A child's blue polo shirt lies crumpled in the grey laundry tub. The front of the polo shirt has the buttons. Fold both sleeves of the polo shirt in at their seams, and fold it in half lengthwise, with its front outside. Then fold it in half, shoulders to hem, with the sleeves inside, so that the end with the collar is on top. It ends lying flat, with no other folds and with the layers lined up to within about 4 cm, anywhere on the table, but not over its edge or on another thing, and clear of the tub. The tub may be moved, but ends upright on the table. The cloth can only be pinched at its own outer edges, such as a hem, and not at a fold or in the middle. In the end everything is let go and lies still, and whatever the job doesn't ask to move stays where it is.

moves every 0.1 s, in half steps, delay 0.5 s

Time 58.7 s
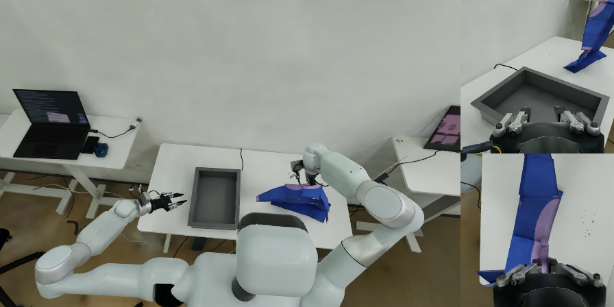C555 R605781398517598510497490600011e618661317 L455809393575551543551499414038e378718288

R493494454498500502490
R494494464
R494496464e492482472
R491498463e484478475
R498496478
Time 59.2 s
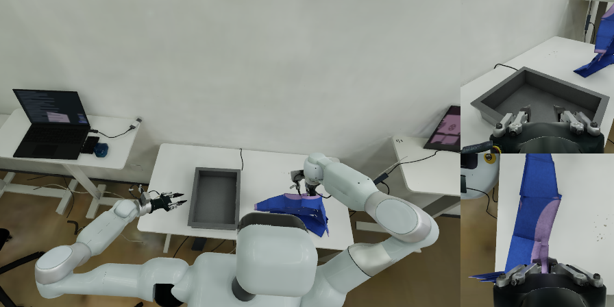C555 R602780384515598509499491600011e620658308 L455809393575551543551499414038e378718288

R499496482
R497498480498502502490
R494500478e481482487
R497500480e475480488
R503496486
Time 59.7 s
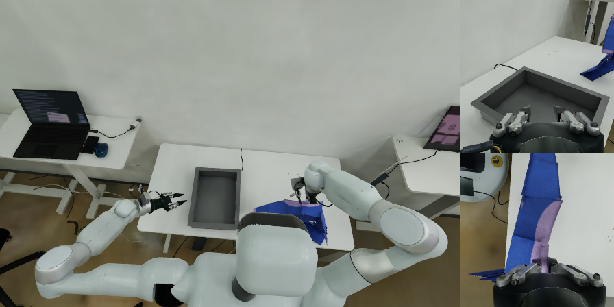C555 R600779375514599508499492600011e619654301 L455809393575551543551499414038e378718288

R499498486
R497498484
R497500486e481486491
R499500492e482488495
R504498494
